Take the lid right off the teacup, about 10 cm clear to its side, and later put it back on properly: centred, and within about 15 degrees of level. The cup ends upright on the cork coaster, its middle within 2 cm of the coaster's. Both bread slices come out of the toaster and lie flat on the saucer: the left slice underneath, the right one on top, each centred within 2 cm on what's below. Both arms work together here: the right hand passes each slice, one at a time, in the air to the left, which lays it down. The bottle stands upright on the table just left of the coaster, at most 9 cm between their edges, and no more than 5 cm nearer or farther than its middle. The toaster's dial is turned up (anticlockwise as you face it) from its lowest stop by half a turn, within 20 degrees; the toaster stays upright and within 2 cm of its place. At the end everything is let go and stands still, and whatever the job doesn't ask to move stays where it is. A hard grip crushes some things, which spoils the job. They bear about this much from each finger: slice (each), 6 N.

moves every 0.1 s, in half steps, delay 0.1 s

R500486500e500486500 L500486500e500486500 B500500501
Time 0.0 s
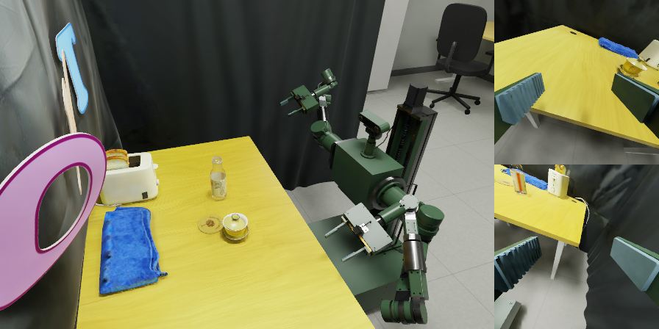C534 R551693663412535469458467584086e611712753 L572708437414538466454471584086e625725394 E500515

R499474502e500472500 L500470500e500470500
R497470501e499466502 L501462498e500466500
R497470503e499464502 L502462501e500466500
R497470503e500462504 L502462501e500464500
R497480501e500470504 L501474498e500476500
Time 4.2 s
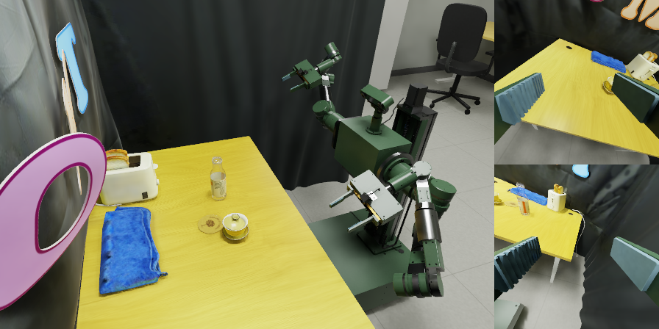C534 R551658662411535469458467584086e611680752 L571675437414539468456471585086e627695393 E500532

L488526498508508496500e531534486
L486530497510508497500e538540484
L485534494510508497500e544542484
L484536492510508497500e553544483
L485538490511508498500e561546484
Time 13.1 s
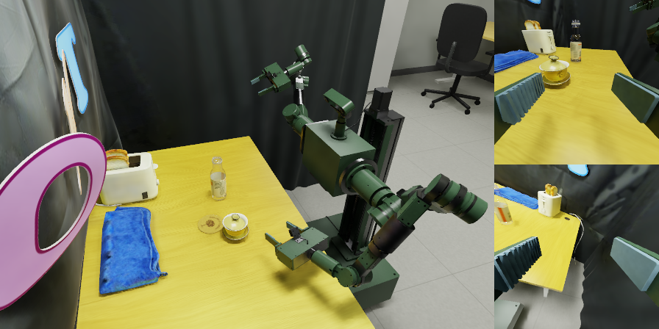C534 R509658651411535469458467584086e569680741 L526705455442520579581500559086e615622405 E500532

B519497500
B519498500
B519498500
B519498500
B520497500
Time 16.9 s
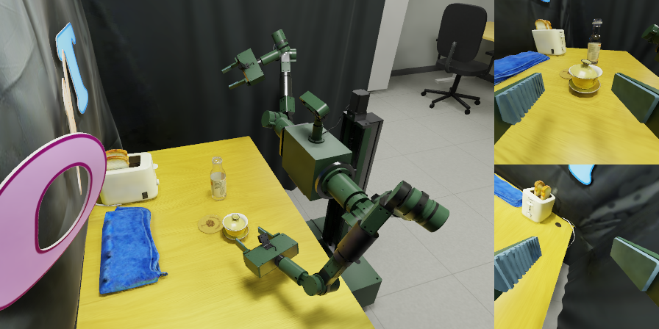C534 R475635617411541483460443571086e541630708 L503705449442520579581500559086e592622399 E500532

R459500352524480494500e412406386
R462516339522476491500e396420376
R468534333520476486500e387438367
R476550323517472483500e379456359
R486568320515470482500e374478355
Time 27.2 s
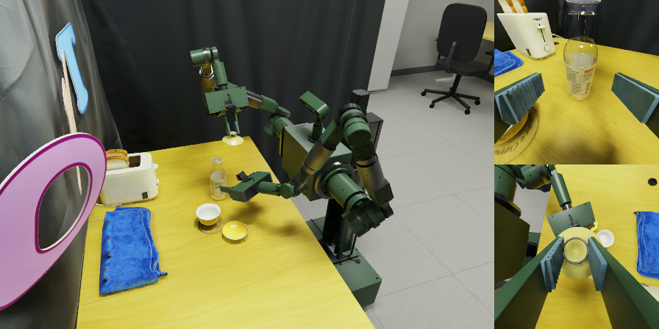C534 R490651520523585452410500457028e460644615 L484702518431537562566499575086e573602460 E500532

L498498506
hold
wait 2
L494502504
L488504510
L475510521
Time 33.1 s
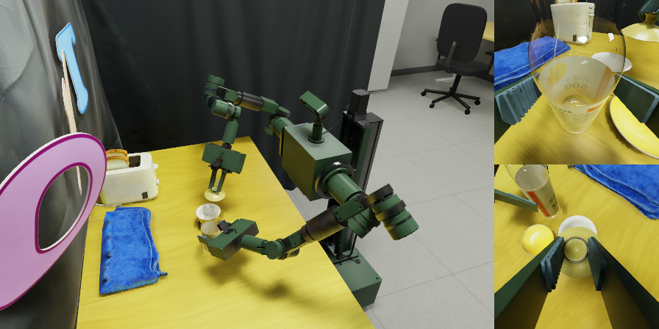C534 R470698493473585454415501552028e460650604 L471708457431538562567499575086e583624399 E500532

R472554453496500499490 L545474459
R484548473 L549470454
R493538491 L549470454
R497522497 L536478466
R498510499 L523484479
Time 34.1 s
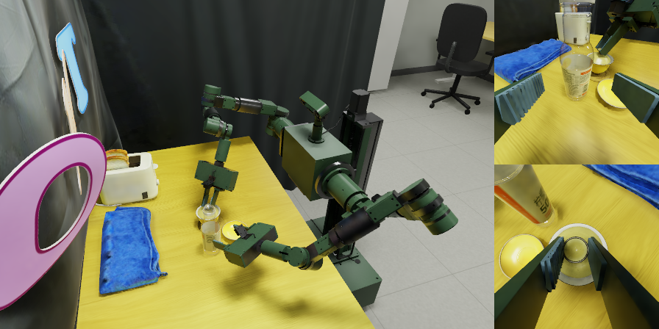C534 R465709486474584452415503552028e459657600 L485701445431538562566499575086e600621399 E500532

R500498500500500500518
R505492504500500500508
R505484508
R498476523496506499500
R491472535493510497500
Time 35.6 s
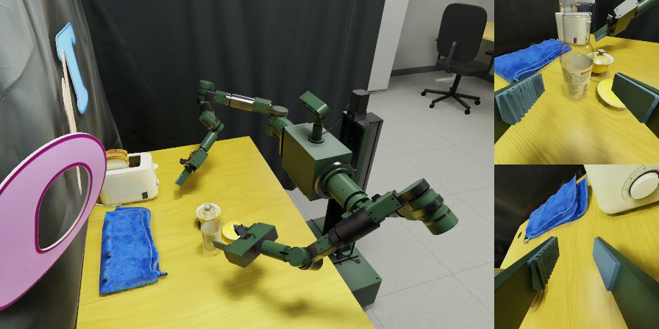C534 R426714530442551437473561575042e446674655 L485701445431538562566499575086e600621399 E500532

R447518555476526495500
R465512536486516497500
R486504514494508498500
R497502503
hold
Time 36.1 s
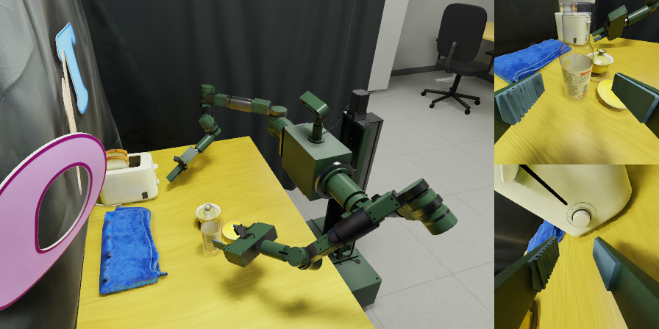C534 R418716539434546440485570570042e447682665 L484701445431538562567499575086e599621399 E500532

hold
hold
R494502498
R491506497
R482510496
R477514494
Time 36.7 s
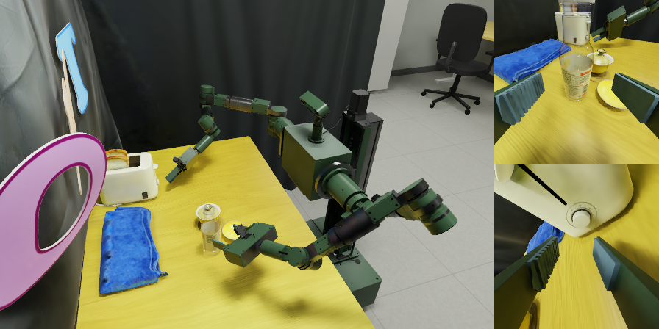C534 R416717538435545439485571569042e447683664 L484701445431538562567499575086e599621399 E500532

R473512492
R471510491
R474506495
R480502497
R488500498
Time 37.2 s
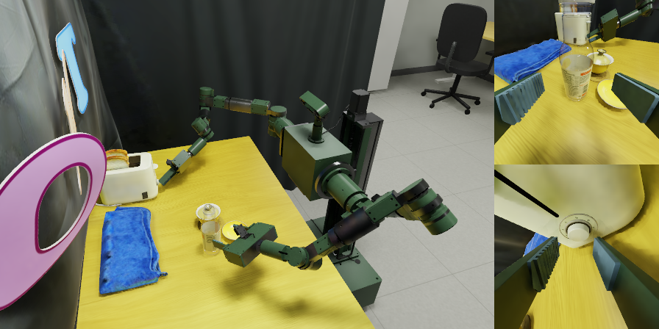C534 R409719536434545439485571569042e447685664 L484701445431538562567499575086e599621399 E500532

R494500498
R498500499500498500475
R498500499500498500475
R498500499500500500489
R500500500502500501492
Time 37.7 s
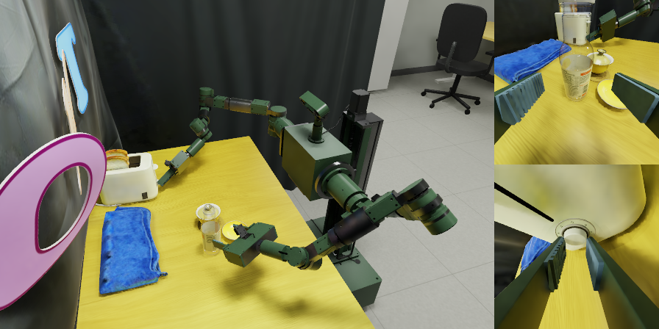C534 R408720536435546439485571569025e446685663 L484701445431538562567499575086e599621399 E500532

R500500500502500501492
R500498500500500500492
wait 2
R500500500508500503490
R499500502516500504490
R499500502533500508490
R499500502547500511490
R502498501557500513490
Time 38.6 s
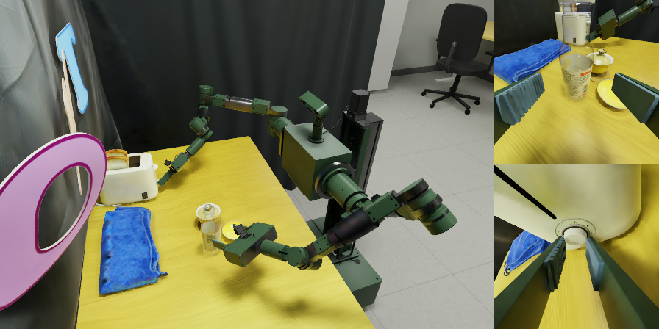C534 R408720536432557454480546586025e447676651 L484701445431538562567499575086e599621399 E500532

R502496501565500513490
R502496501567500514490
R501498503565500515490
R499496502565500515490
R499496502567502514490
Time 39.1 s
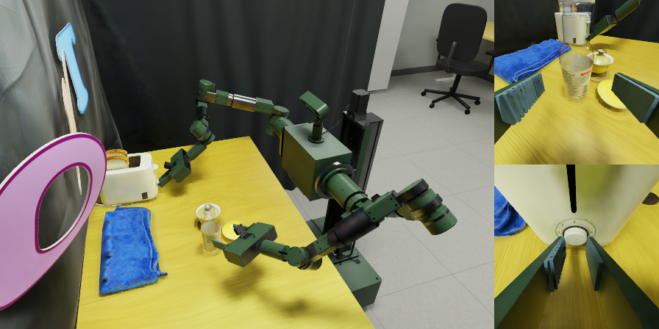C534 R408720538424564490477489597025e450663627 L484701445431538562567499575086e599621399 E500532

R503496499567502516490
R504496500565500515490
R505498498557500513490
R503498497551500512490
R504498495535500509490
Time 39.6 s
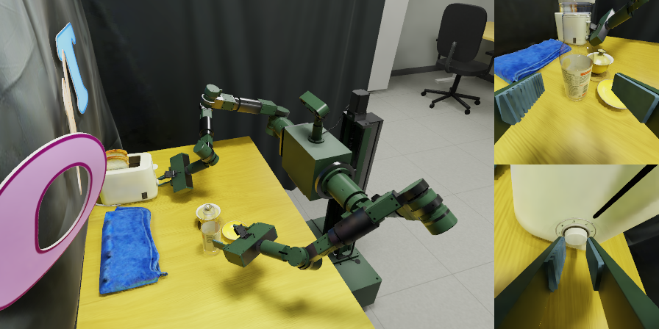C534 R408720539416548526483432571025e458658601 L484701445431538562567499575086e599621399 E500532

R504500495521500506490
R501500498509500503514
R500500500500500500514
R500498500500500500506
hold
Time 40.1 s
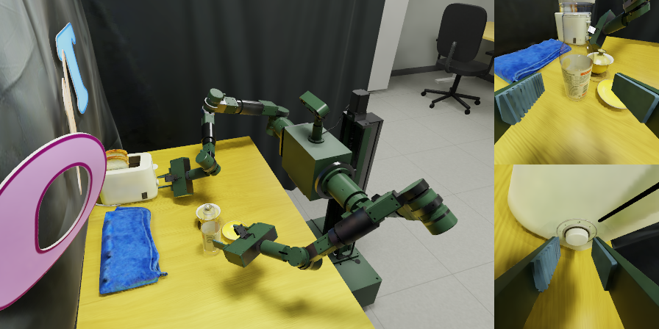C534 R407720539415544529485427566039e460658597 L484701445431538562567499575086e599621399 E500532

R503500499486500497500
R503502499474500495500
R500502500451500488500
R500502496427500484500
R496498499413502480500
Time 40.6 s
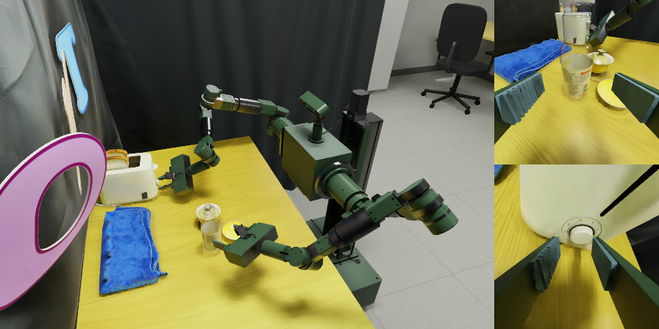C534 R408720537419558510480457588039e454660611 L485701445431538562566499575086e600621399 E500532

R498498499406500478500
R498500499403500479500
R497500501403502479500
R497498501412500480500
R497502503422500481500
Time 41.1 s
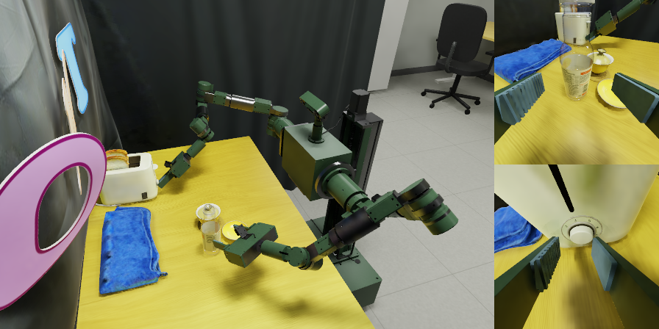C534 R408720535431557455480545587039e446673648 L485701445431538562566499575086e600621399 E500532

R499500504444500485500
R495502507467500492500
R497500503484502496478
R499502502496500499478
R501498498500500500491
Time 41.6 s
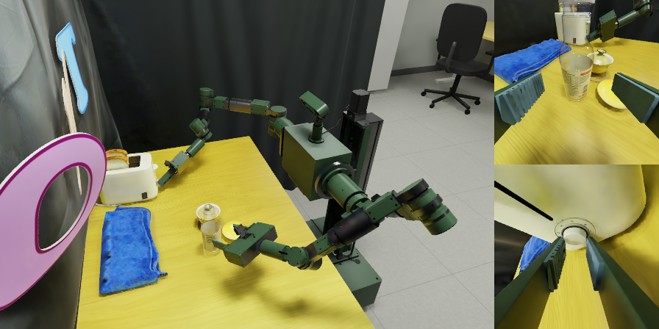C534 R408720536435545439484570569025e446685663 L484701445431538562567499575086e599621399 E500532

R500500500500500500492
R500500500508500501492
R499500502516500504490
R500500500531500507490
R499500502547500511490
R502496501557500513490
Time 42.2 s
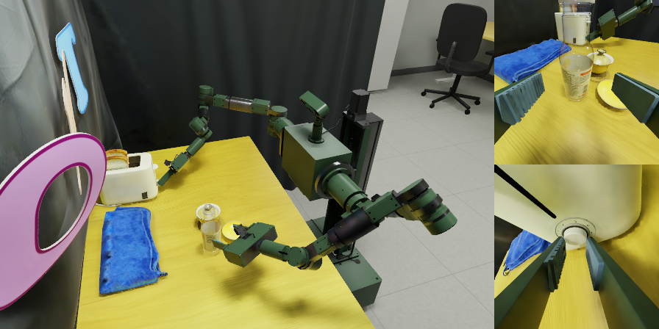C534 R408720536433555451481551584025e446678654 L484701445431538562567499575086e599621399 E500532

R499498502565502514490
R501500503567502514490
R504496500565500515490
R501498503565500515490
R503496497565500514490
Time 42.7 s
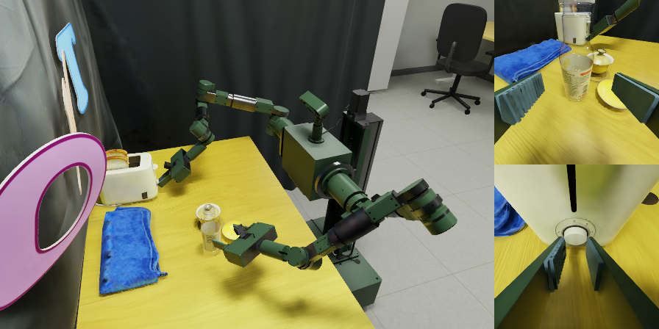C534 R408720538423564494478482596025e450662624 L484701445431538562567499575086e599621399 E500532

R502496501567500514490
R502496501567500516490
R502496501561500514490
R503496497553500513490
R504498495535500509490
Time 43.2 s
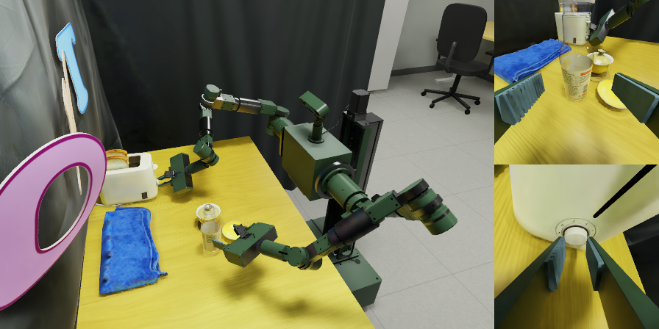C534 R407720540417549525482434573025e457658602 L484701445431538562567499575086e599621399 E500532

R501498496521500506490
R501500498509500503490
hold
hold
hold
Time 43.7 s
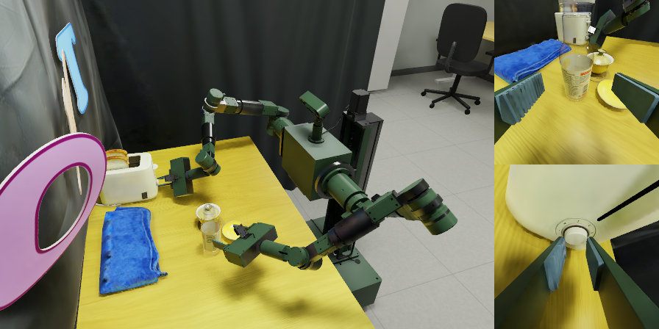C534 R407720540415544530485427566025e460659595 L484701445431538562567499575086e599621399 E500532

R500500500498500499514
R500500500498500499512
R510498502
R520500503
R530484507496500499500
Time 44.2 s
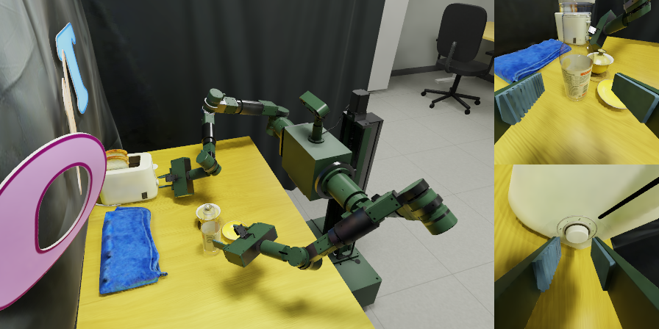C534 R410720540415545529485427567037e461656597 L484701445431538562567499575086e599621399 E500532

R539470510493500497500
R532436506481500495500
R522406504470500493500
R511382504464500493500
R504370501460502492500
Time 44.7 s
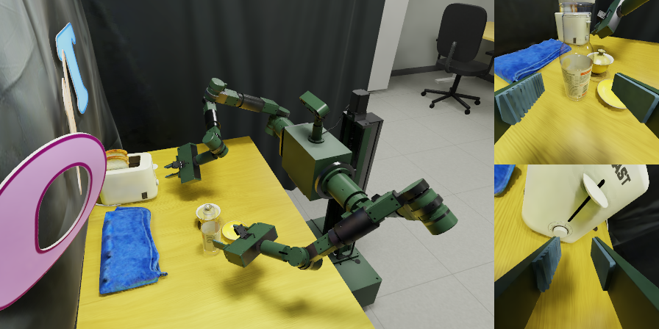C534 R417701541418554519481443580037e461648605 L484701445431538562567499575086e599621399 E500532

R486378493458502493500
R474392484458500493500
R444420466459500491500
R418442450459500491500
R411462446462500492500
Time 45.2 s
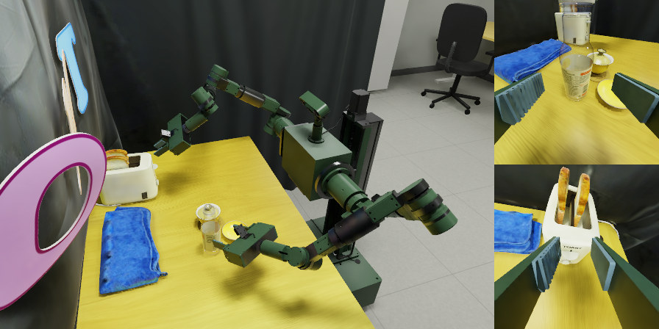C534 R406676533422563497480480596037e462642617 L484701445431538562567499575086e599621399 E500532

R411472448467502492500
R437484462477500494500
R460490476484500496500
R483494489492500499500
R497498497
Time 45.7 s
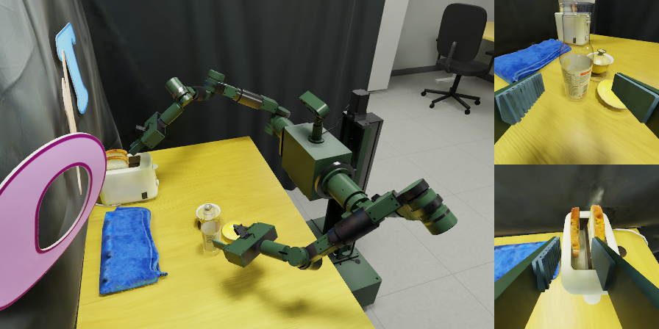C534 R390671525425564485480500598037e459646615 L484701445431538562567499575086e599621399 E500532

hold
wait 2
R494506500
R488512498
R474522495
R467530492
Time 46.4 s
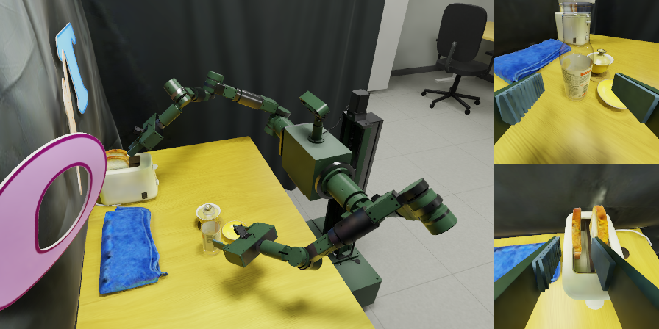C534 R387674524425564484480501598037e458649614 L484701445431538562567499575086e599621399 E500532

R463536491
R460536492
R464530493
R472526494
R482518496
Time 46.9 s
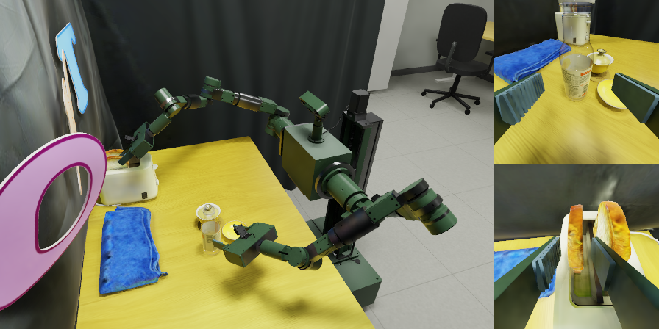C534 R378682522425564484480501598037e456653612 L484701445431538562567499575086e599621399 E500532

R491510497
R494504498500498500473
R498500499500498500473
R500500500500500500488
hold
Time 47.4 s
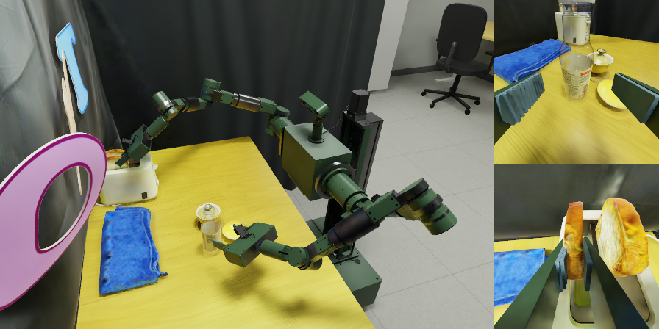C534 R377683522425564484479500598012e456654611 L484701445431538562567499575086e599621399 E500532

hold
hold
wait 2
R500488500 L504490508508500495460
R500474500 L508482514514498490460
R500450500 L517462528526496482471
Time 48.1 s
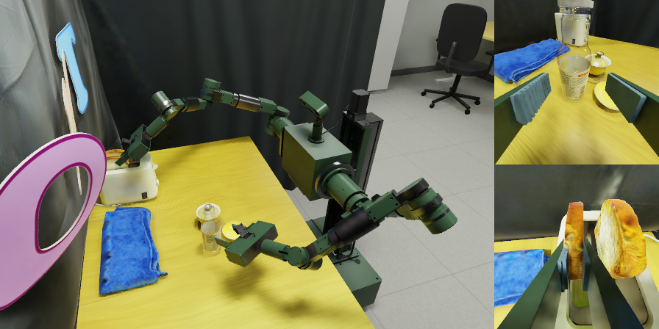C534 R376681522425564484480500598011e457653610 L485699447432537563566492575051e601619401 E500532

R500428500 L527446538538492473489
R504416500 L534434547543492469495
R510412497497498497500 L536426552549490467500
R536430494483496489500 L526428557549490467500
R562452495468494482500 L515432557550490468500
